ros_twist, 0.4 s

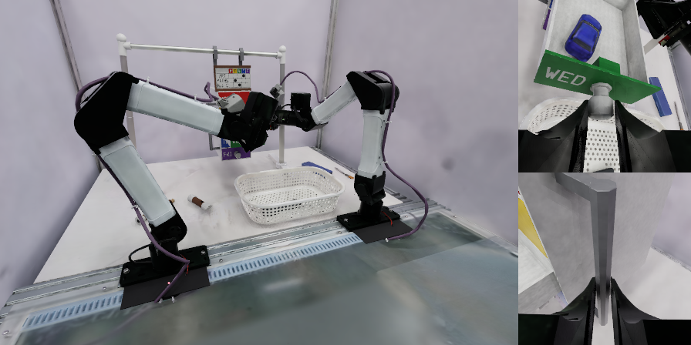R 446 -81 237, 71 70 0, 70 -71 0, 12. L 220 23 238, 98 -12 -17, -1 -86 52, 23. Camera -499 243 456, 86 -30 -40, -33 -94 0

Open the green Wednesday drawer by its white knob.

right_twist: {linear: {x: -0.001, y: 0.001, z: 0.000}, angular: {x: 0.00, y: 0.00, z: 0.01}}
right_gripper: {position: 0.000}
left_twist: {linear: {x: -0.002, y: -0.002, z: 0.002}, angular: {x: 0.00, y: 0.02, z: 0.00}}
left_gripper: {position: 0.040}
